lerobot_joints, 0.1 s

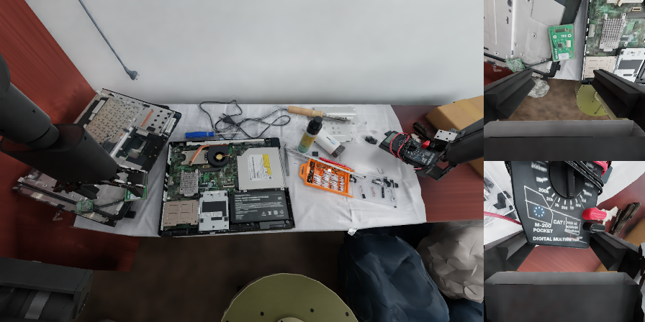R joints -47 69 63 -92 27 116 -24, 487 -356 59, 16 -13 -98, 72 -66 21, 74. L joints -126 -79 112 -112 -34 140 -39, 404 423 131, -1 1 -100, 1 -100 -1, 78. Camera 240 184 555, 48 -5 -88, -6 -100 2
{"right_j1.pos": -46.6, "right_j2.pos": 68.6, "right_j3.pos": 63.2, "right_j4.pos": -91.9, "right_j5.pos": 27.1, "right_j6.pos": 116.1, "right_j7.pos": -23.7, "right_grip.pos": 95, "left_j1.pos": -125.9, "left_j2.pos": -78.6, "left_j3.pos": 111.6, "left_j4.pos": -112.3, "left_j5.pos": -33.7, "left_j6.pos": 139.7, "left_j7.pos": -39.0, "left_grip.pos": 100}

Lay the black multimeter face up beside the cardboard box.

{"right_j1.pos": -47.8, "right_j2.pos": 67.2, "right_j3.pos": 64.4, "right_j4.pos": -93.9, "right_j5.pos": 26.3, "right_j6.pos": 119.9, "right_j7.pos": -12.2, "right_grip.pos": 71, "left_j1.pos": -125.9, "left_j2.pos": -78.6, "left_j3.pos": 111.6, "left_j4.pos": -112.3, "left_j5.pos": -33.7, "left_j6.pos": 139.7, "left_j7.pos": -39.0, "left_grip.pos": 100}
